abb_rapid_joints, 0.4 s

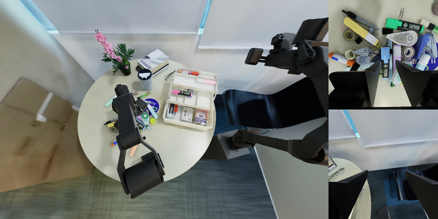R joints -22 70 74 -44 -1 1, 328 -360 285, 71 -27 -64, -38 -93 -2, 86. L joints 11 84 52 -48 -5 -28, 261 300 65, 14 13 -98, 65 -76 0, 34. Camera 12 182 652, 41 -10 -91, -23 -97 1
T_ROB_R: MoveAbsJ [-21.9,70.1,74.3,-44.5,-0.6,1.1], vmax, fine, tool0;
T_ROB_R: g_MoveTo 86.0;
T_ROB_L: MoveAbsJ [11.1,83.7,51.7,-48.4,-5.4,-28.4], vmax, fine, tool0;
T_ROB_L: g_MoveTo 34.2;

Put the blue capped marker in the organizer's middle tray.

T_ROB_L: MoveAbsJ [9.8,80.7,46.3,-45.3,-5.9,-29.8], vmax, fine, tool0;
T_ROB_L: g_MoveTo 36.0;
